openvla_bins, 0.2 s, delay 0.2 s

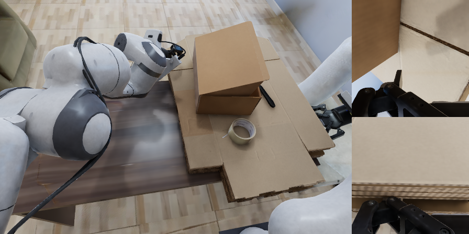R 545 50 844, -83 41 38, -18 -84 52, 88. L -4 -257 932, 51 -7 86, -74 47 48, 88. Camera 718, 10 -53 -84

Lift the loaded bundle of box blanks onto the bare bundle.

131 129 130 129 130 127 255 123 131 126 126 127 127 255
